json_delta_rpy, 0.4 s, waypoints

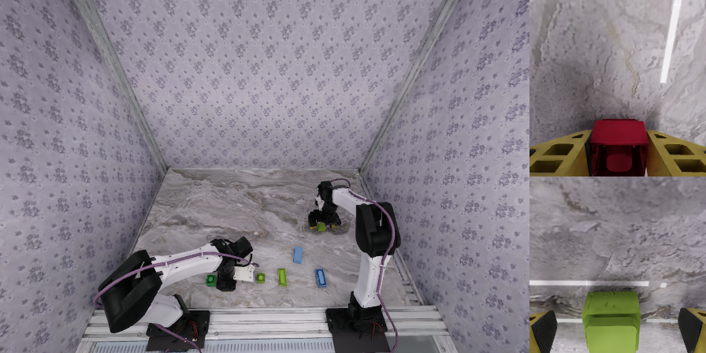R 363 -260 16, -2 0 -100, 3 -100 0, 79. L 129 147 19, -3 0 -100, -100 -3 3, 31. Camera -119 37 875, 68 -3 -73, -2 -100 3

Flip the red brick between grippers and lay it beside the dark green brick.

{"right": {"position": {"x": -2.6, "y": 0.3, "z": 2.0}, "rotation": {"roll": 0.2, "pitch": 0.5, "yaw": -0.1}, "grip": 0.86}, "left": {"position": {"x": -2.9, "y": 5.1, "z": -3.0}, "rotation": {"roll": 1.5, "pitch": -0.1, "yaw": -0.5}, "grip": 0.22}}
